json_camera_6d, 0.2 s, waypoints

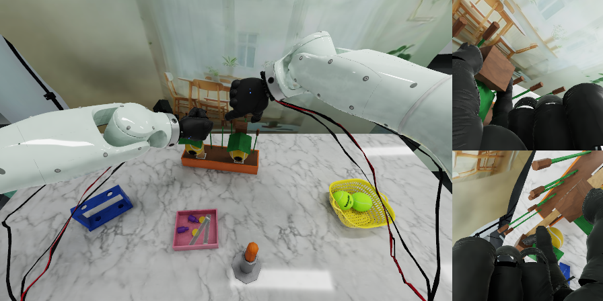R 49 -107 568, 5 45 89, 99 12 -11, 54, tips -11 -110 203, -7 -177 194, -10 -130 105, 7 -131 92, 23 -123 99. L -96 -102 594, -19 -50 85, 96 7 26, 34, tips -27 121 207, -33 171 192, -21 130 100, -12 126 85, 11 123 92. Camera 611, 0 -68 -74
{"right": {"position": [0.049, -0.107, 0.568], "rotation": [0.154, -0.884, 0.441, 0.987, 0.115, -0.114], "gripper": 0.054, "thumb": [-0.011, -0.110, 0.203], "index": [-0.007, -0.177, 0.194], "middle": [-0.010, -0.130, 0.105], "ring": [0.007, -0.131, 0.092], "little": [0.023, -0.123, 0.099]}, "left": {"position": [-0.096, -0.102, 0.594], "rotation": [0.193, -0.864, -0.464, 0.962, 0.074, 0.264], "gripper": 0.034, "thumb": [-0.027, 0.121, 0.207], "index": [-0.033, 0.171, 0.192], "middle": [-0.021, 0.130, 0.100], "ring": [-0.012, 0.126, 0.085], "little": [0.011, 0.123, 0.092]}}

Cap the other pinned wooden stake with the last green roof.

{"right": {"position": [0.049, -0.107, 0.568], "rotation": [0.155, -0.884, 0.442, 0.987, 0.116, -0.114], "gripper": 0.057, "thumb": [-0.011, -0.110, 0.203], "index": [-0.007, -0.176, 0.194], "middle": [-0.010, -0.130, 0.105], "ring": [0.007, -0.131, 0.092], "little": [0.023, -0.123, 0.099]}, "left": {"position": [-0.101, -0.106, 0.596], "rotation": [0.162, -0.892, -0.421, 0.969, 0.064, 0.237], "gripper": 0.000, "thumb": [-0.027, 0.121, 0.207], "index": [-0.033, 0.171, 0.192], "middle": [-0.021, 0.130, 0.100], "ring": [-0.012, 0.126, 0.085], "little": [0.011, 0.123, 0.092]}}
